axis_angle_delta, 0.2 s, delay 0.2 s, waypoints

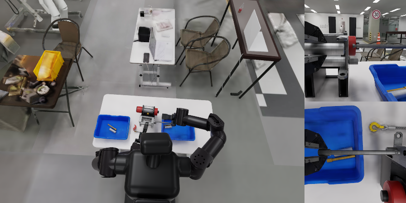R 447 -179 176, 16 6 -98, 98 -8 16, 15. L 433 57 169, 95 -22 -20, -21 2 -98, 24. Camera -139 14 1605, 49 0 -87, 4 -100 2

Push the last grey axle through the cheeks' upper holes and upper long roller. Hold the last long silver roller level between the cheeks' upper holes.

right position: 0.0 0.5 0.2; rotation: -0.90 0.42 -0.09 0.3; gripper: 0.0
left position: 1.2 -0.4 0.2; rotation: -0.25 -0.03 0.97 1.9; gripper: 0.0
